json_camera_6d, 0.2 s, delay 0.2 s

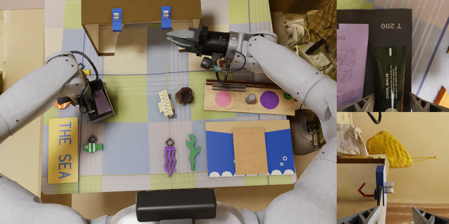R 7 -205 920, -98 -19 3, 1 -23 -97, 24. L -262 -43 1092, 0 22 98, -93 36 -8, 26. Camera 1116, 0 -22 -98
{"right": {"position": [0.007, -0.205, 0.920], "rotation": [-0.188, 0.956, -0.223, 0.009, -0.226, -0.974], "gripper": 0.024}, "left": {"position": [-0.262, -0.043, 1.092], "rotation": [0.372, 0.906, -0.203, -0.928, 0.364, -0.077], "gripper": 0.026}}

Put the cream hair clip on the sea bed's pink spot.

{"right": {"position": [0.007, -0.205, 0.920], "rotation": [-0.188, 0.957, -0.222, 0.009, -0.224, -0.974], "gripper": 0.024}, "left": {"position": [-0.263, -0.062, 1.016], "rotation": [0.371, 0.907, -0.199, -0.929, 0.363, -0.076], "gripper": 0.026}}
